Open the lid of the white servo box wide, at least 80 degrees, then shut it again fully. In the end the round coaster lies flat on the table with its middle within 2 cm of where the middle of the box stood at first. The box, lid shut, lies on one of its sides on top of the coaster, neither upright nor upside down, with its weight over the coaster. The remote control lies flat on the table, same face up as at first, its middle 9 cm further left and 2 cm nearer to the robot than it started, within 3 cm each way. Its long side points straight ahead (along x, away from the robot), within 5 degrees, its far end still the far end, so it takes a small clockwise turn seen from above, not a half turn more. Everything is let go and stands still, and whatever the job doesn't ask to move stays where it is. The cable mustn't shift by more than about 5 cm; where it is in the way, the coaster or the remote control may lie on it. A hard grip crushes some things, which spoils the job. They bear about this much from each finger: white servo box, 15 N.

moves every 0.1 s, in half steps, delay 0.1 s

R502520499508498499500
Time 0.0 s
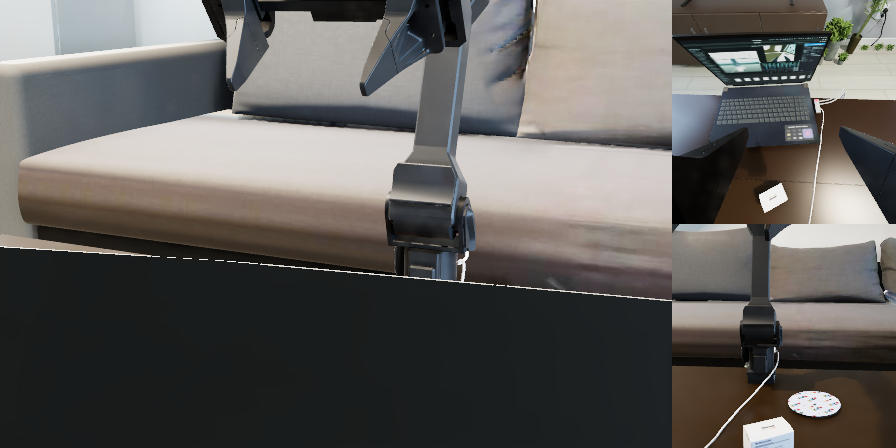C515 R496515390472563428407500537087

R510572503533492497500
R520634514562482495500
R533674537586474492500
R543680565598468490500
R549660589600464487500
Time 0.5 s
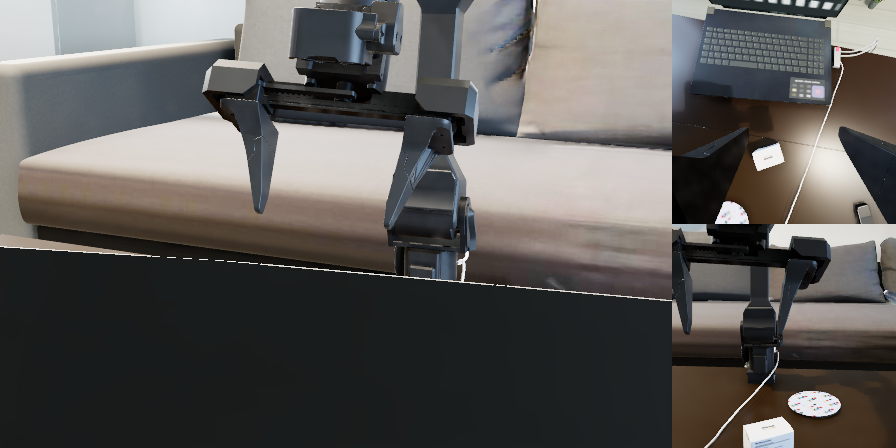C515 R501541395484591461402492521086

R546626598592464484500
R536582587574468486500
R520544556547480489500
R508516523519492495500
R501502504
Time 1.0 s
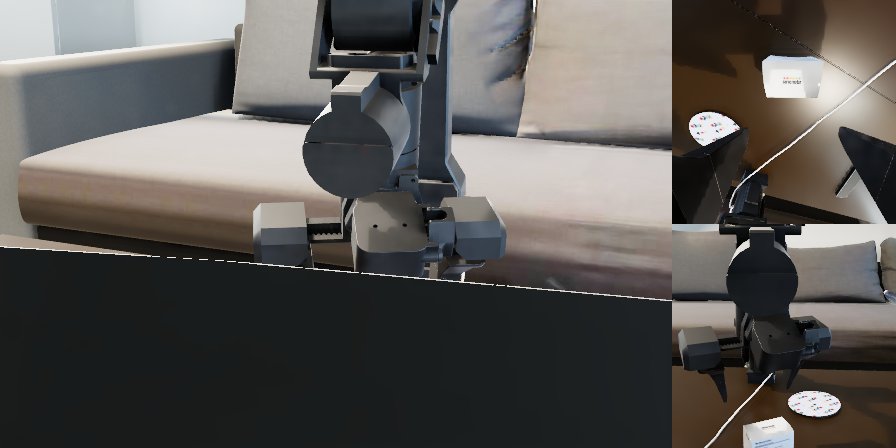C515 R510564414498598519400500492086

hold
hold
hold
R499508498500500500460
R501518496498502501460
R503524497500502500460
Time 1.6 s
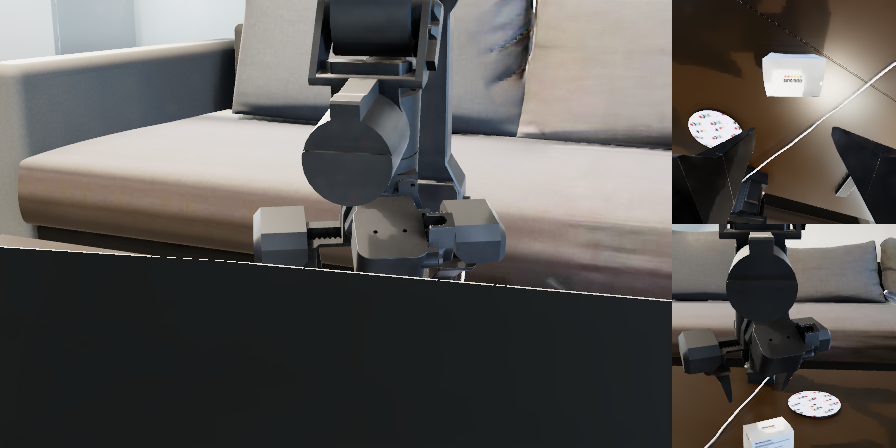C515 R510565414498598520400500492062

R501524497501502502461
R501524497500500500483
R501524497500502500494
R501526496500500500507
R500528494
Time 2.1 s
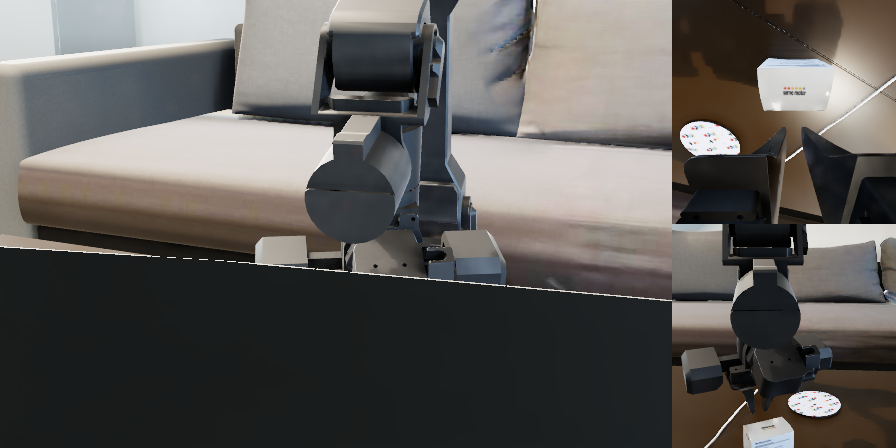C515 R510571413498598520400499493013

R501522496
R502512493
R500504489
R500498487
R502496487
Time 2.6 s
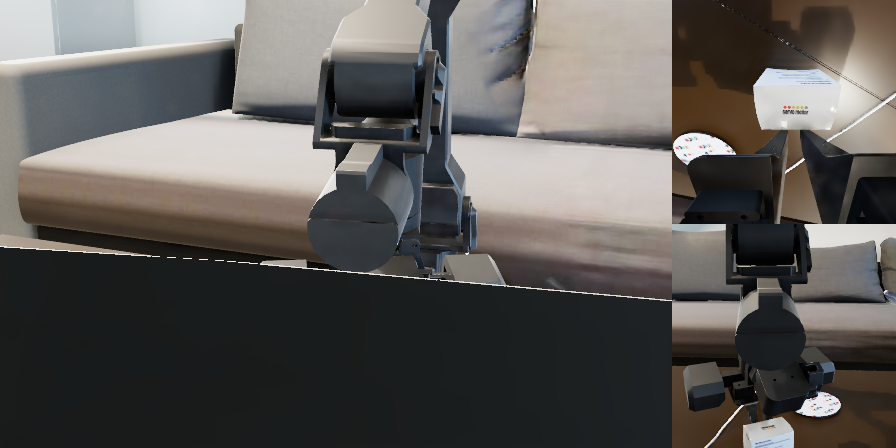C515 R510574411498598519400499493012

R502490489
R500484489
R500480489
R500482489
R502482489
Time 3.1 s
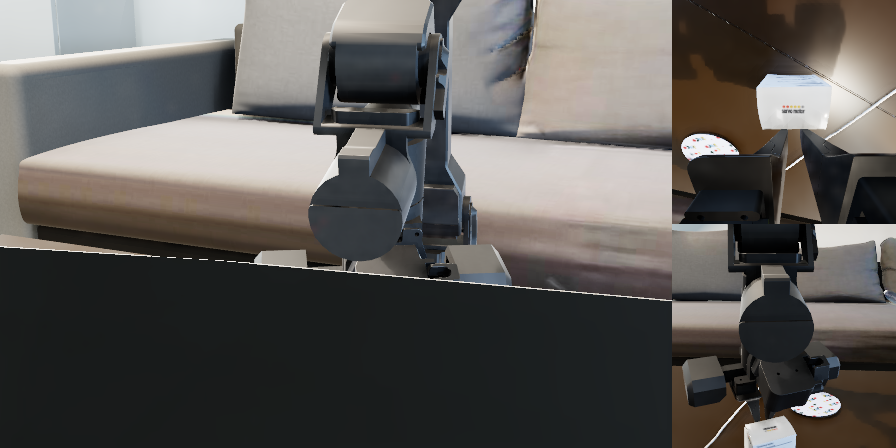C515 R510571408498598519400499493012

R502482489
R500482489
R500482489
R501482485
R503484484
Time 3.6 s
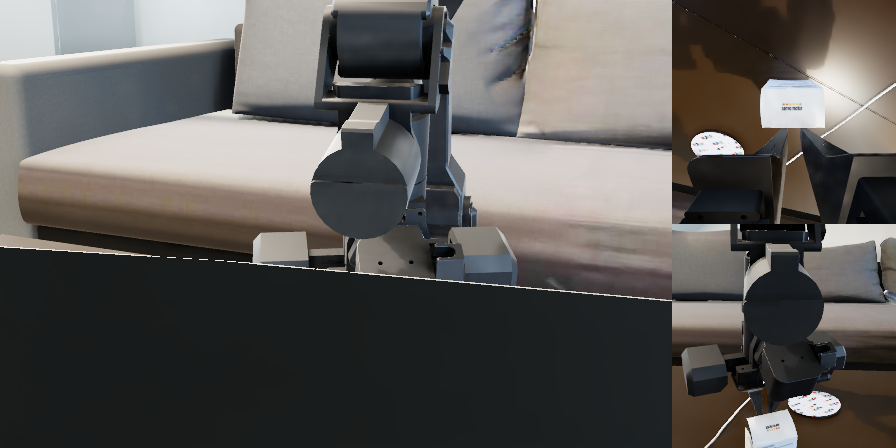C515 R510567405498598520400499493012

R502490489
R501494491
R501496491
R501494491
R501496491
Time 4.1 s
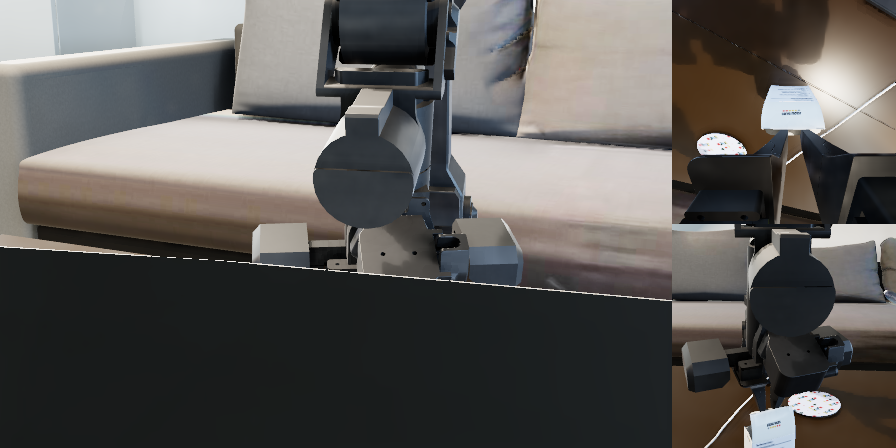C515 R511564402498598520400499493012

R501496491
R501498491
R501498491
R501498491
R500498494
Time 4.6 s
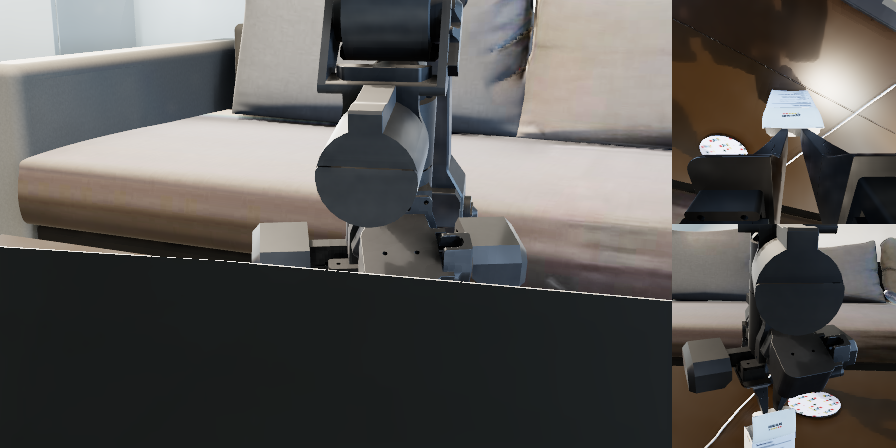C515 R511564400498598520400499493012

hold
hold
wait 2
R503488497
R505476496500502500500
R503478497
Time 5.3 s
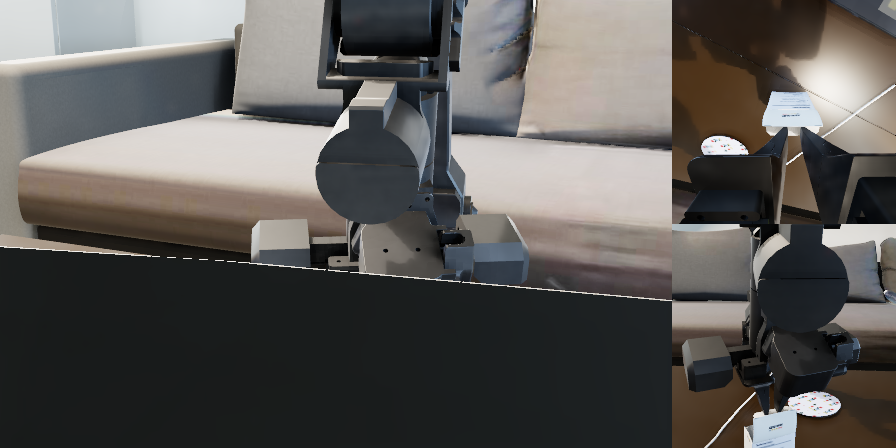C515 R511562399498598520400499493012

R502488487
R502492476
R501494478
R501502478
R502512476
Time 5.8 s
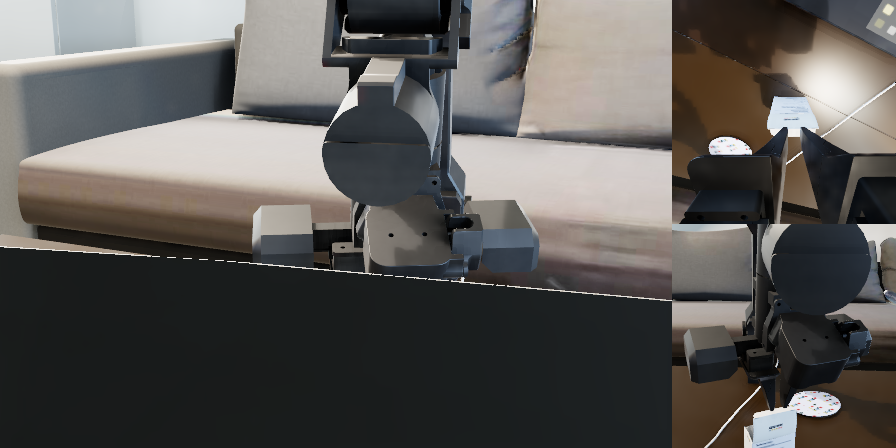C515 R511560395498598520400499494012

R503510484
R502514495
R500524500
R498520511
R498512524
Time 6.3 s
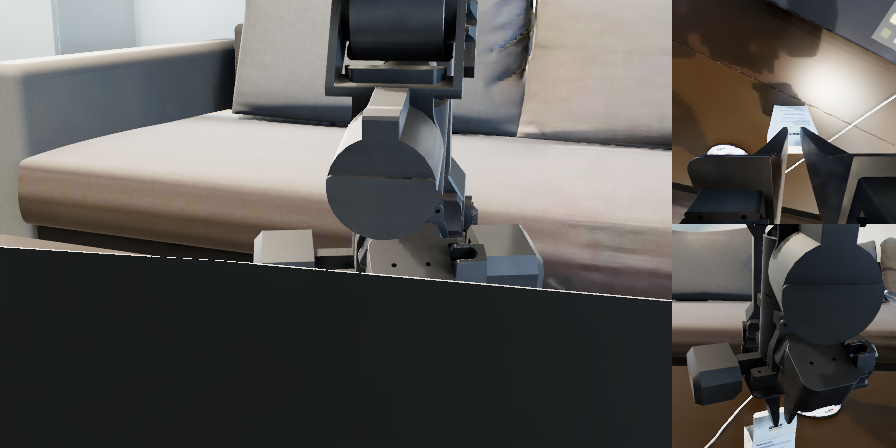C515 R512564393498598520400499494012

R499504520
R499504522
R498504524
R498504524
R499508520
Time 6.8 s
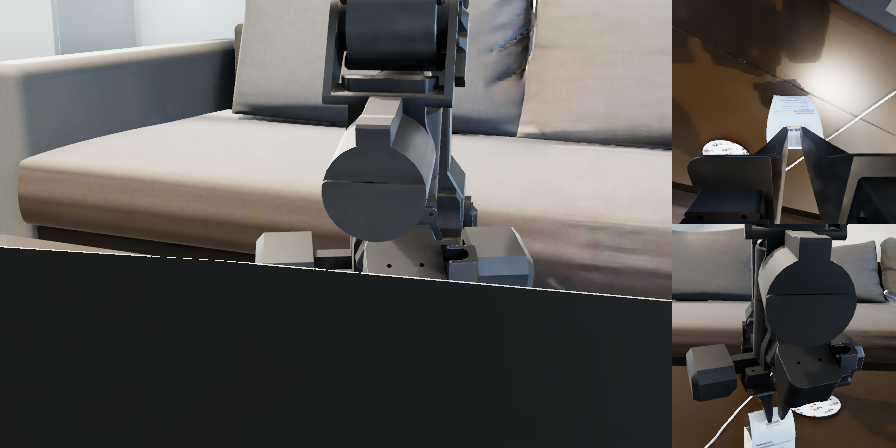C515 R512565399498598520400499494012

R500512517
R499514515
R498508507
R498508507
R499510509
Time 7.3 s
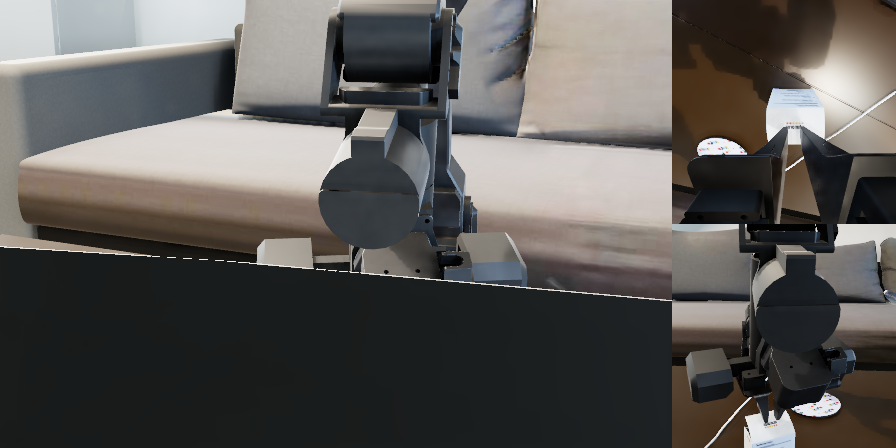C515 R511567402498598520400499494012

R499512509
R500508506
R499508504
R499510504
R499508503
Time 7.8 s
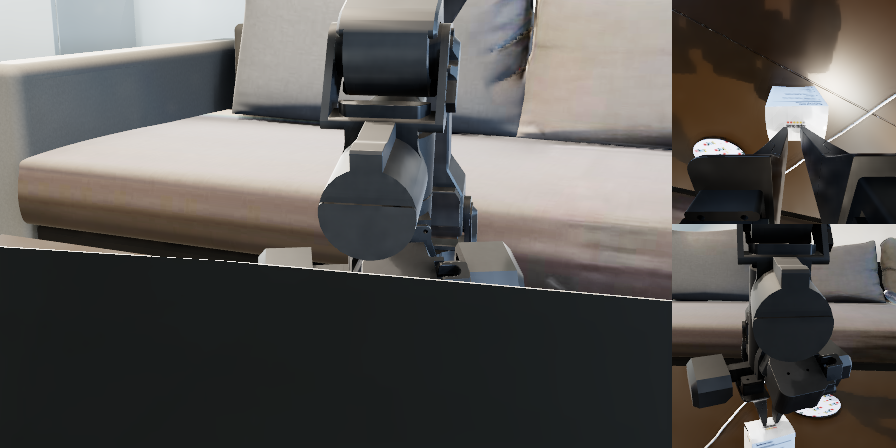C515 R511570404498598520400500494012

R499506503
R499504504
R499504503
hold
R499496503
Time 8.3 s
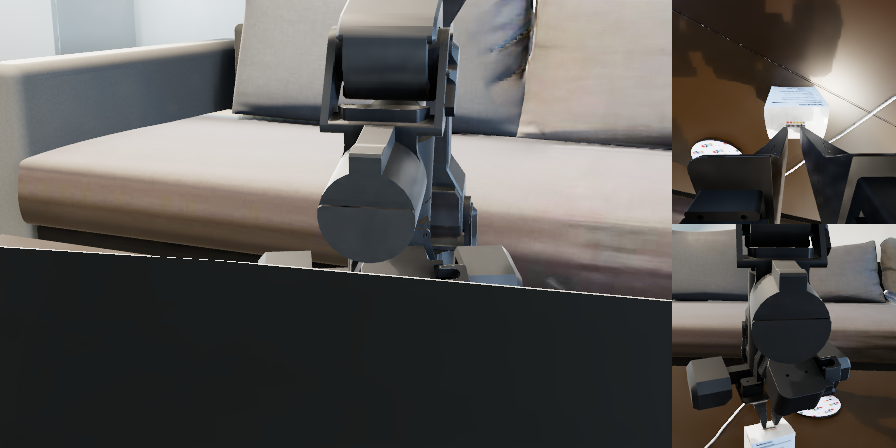C515 R511570404498598519400499494012

R501490502
R501488502500500500540
R500486500500500500540
R500486500500500500540
R500486500500500500526
R500492500500500500513
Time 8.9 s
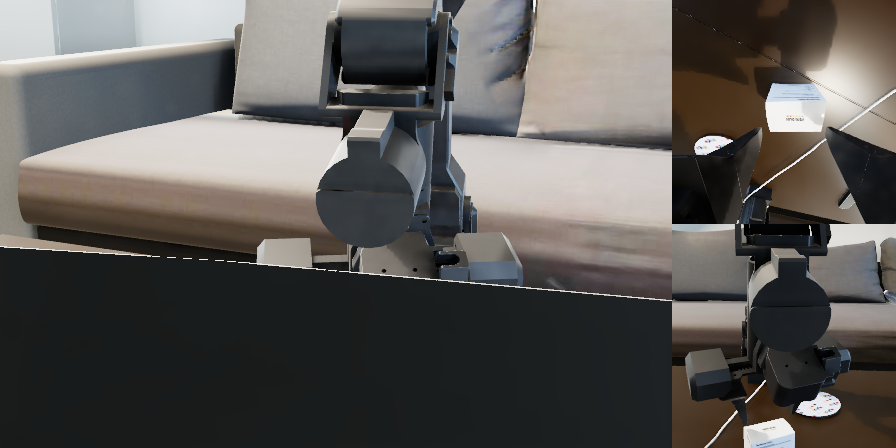C515 R511568404498598520400499494066

hold
hold
hold
R498510501504500501500
R497532497518500502500
R498556494529498502500
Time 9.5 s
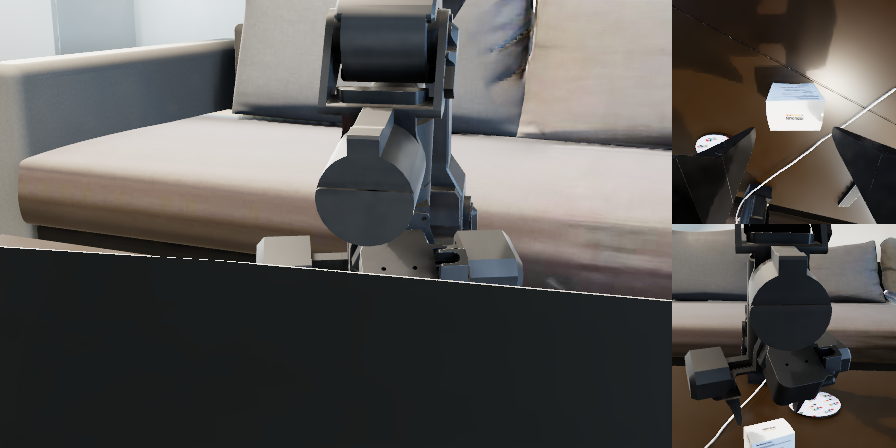C515 R511568404498597522400500494073

R499570498536496504500
R500568500535496502500
R499548503524498502500
R501520502511500500500
hold
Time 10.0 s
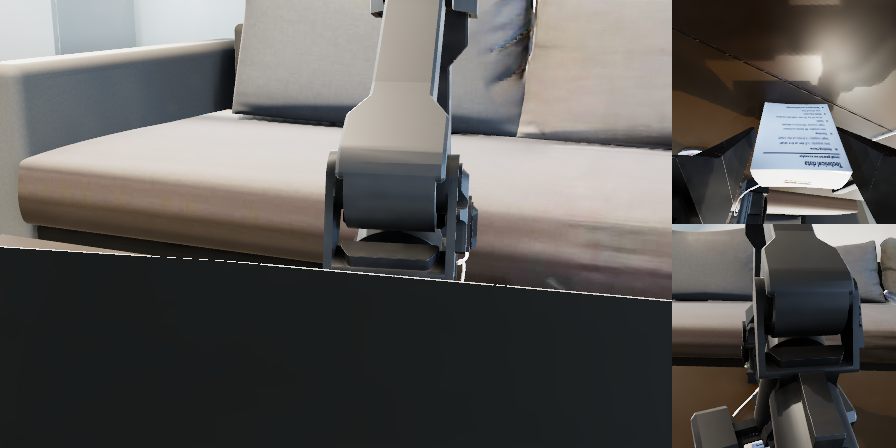C515 R511582404496589545400500492073

hold
hold
hold
R500500500500500500495
R500500500500500500495
R500500500500500500495
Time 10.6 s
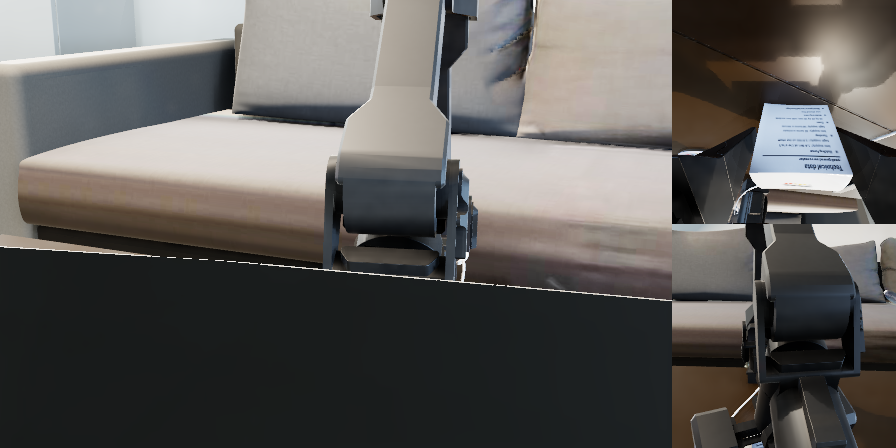C515 R511582404496589546400500492068

R500500500500500500495
R500500500500500500495
R500500500500500500495
R500500500500500500495
R500500500500500500495
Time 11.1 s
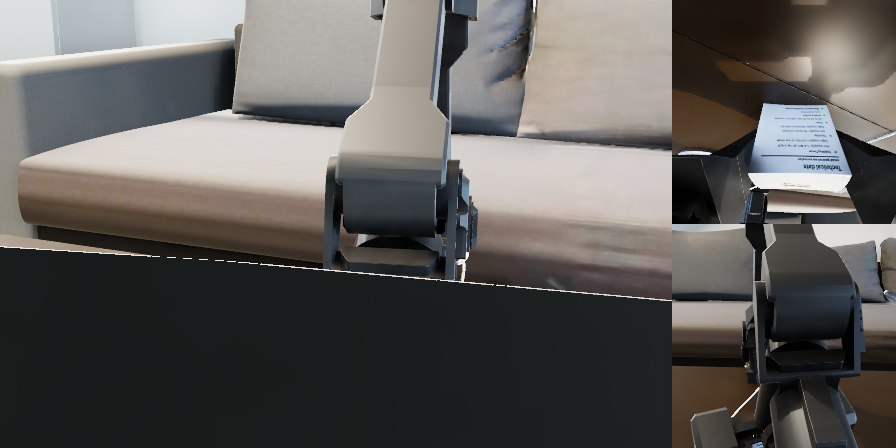C515 R511582404496589546400500492057

hold
hold
hold
R500490500500500500508
R500480500
R500474500
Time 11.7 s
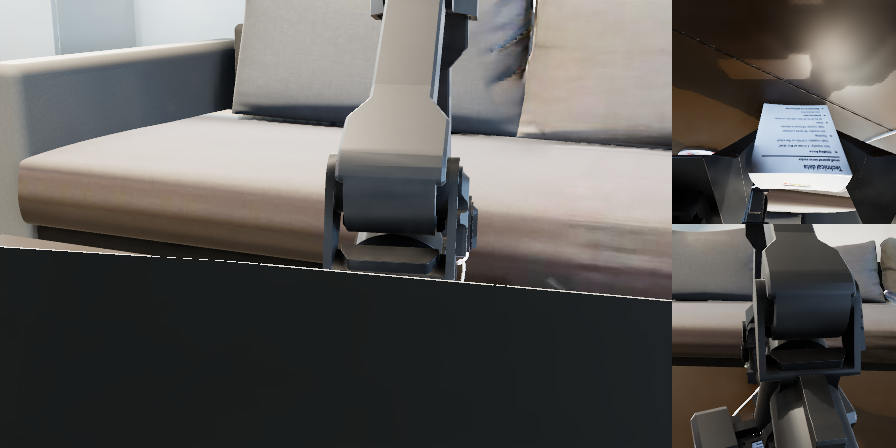C515 R511581404496589546400500492056

R500474500
R499484498
R500496500
hold
hold
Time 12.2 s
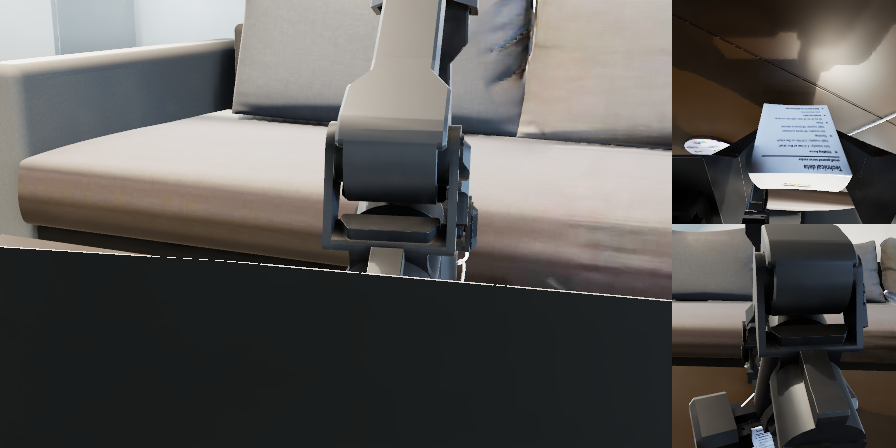C515 R511577403496589546400500492056

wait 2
R507498502500498500500
R527498505500492500500
R557498511500486500500
R585498523498478501500
R603496537498472501500
R613496555500468500500
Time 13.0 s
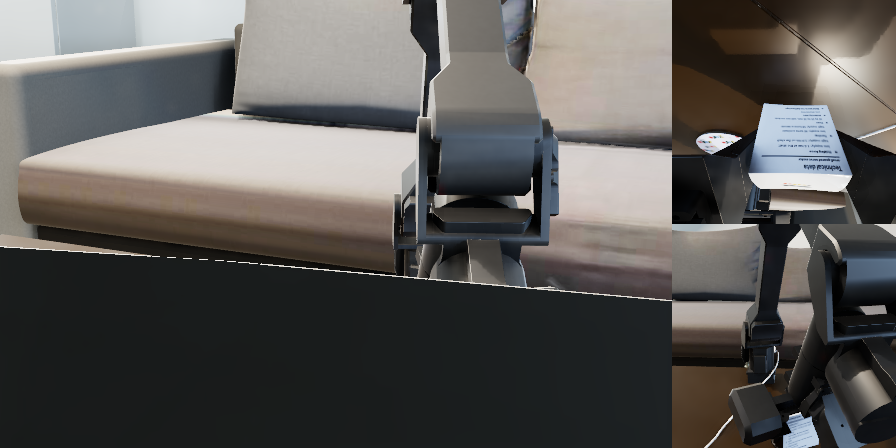C515 R523577407490589545402499480056

R615498571500464500500
R605502585500464500500
R593502598500462500500
R577504606502462499500
R558506607502464499500
